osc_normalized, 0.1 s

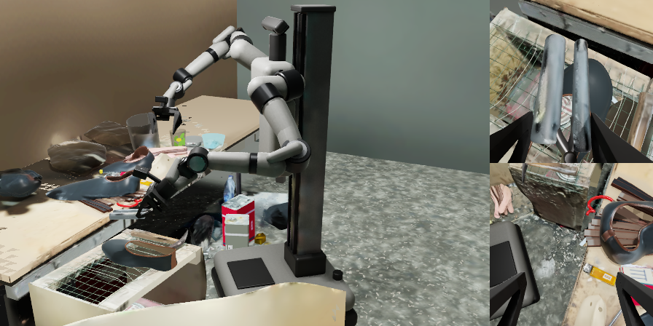R 421 -214 220, 25 64 -72, 94 -35 1, 79. L 542 293 122, 72 -16 -68, -24 -97 -2, 50. Base. Camera 585 1746 796, -23 -91 -34, -97 24 0

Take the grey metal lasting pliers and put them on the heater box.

[0.000, 0.000, 0.000, 0.000, 0.000, 0.000, -0.78, 0.023, 0.116, -0.038, -0.007, 0.013, 0.158, 0.81, 0.000, 0.000, 0.000]
